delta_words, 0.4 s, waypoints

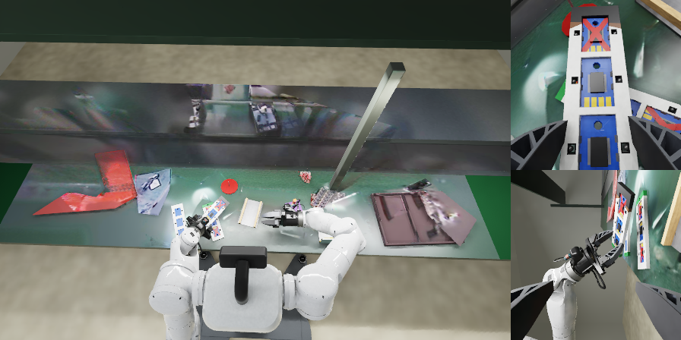R 40 1237 448, -100 0 0, 0 100 0, 81. L -262 1305 469, 15 75 64, 74 34 -58, 62. Camera 1377, 0 86 51, 100 1 0

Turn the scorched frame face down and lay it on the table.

R right 1 down 1 tipaway 0 close 1 L right 20 up 25 tipaway 23 cw 20 tipleft 25 close 15
